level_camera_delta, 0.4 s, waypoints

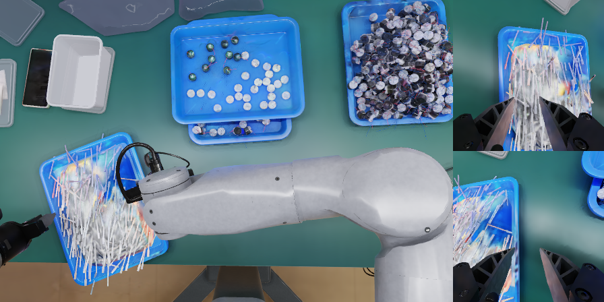R -186 736 -1, -31 94 14, 91 26 32, 33. L -432 734 -92, 16 94 30, 91 -26 32, 33. Camera 851, -4 100 9, 100 4 0

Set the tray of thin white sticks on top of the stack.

R466504473501497501501 L475506466501496500501
